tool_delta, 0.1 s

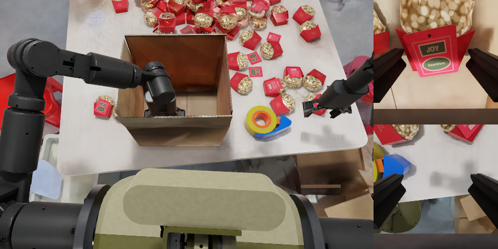R 441 852 353, 0 100 0, 100 0 -5, 76. L -98 943 369, 1 100 -4, -100 1 1, 72. Camera 978, -2 94 35, 100 2 0

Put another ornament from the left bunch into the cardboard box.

R500500500 L500500500500500500505
